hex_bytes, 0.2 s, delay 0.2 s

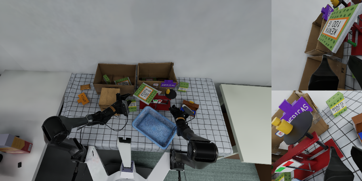R 292 915 449, 6 48 87, 77 53 -35, 34. L -29 820 469, 66 24 72, 20 86 -47, 44. Camera 1026, 1 84 54, 100 -2 0

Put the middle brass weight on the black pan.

8159918C26FA71B673B6380B83884389B857991942
